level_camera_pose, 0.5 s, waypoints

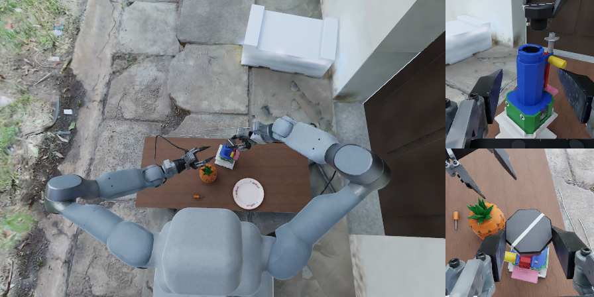R 39 1089 384, -67 74 7, 12 2 99, 44. L -59 1131 353, 87 18 45, 46 0 -89, 54. Camera 1529, 0 95 31, 100 0 0
R510772346433574507512502599044 L485783338587518545546500411054

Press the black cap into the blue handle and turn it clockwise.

R507776347430571507510501599032 L485783338587518545546500411055
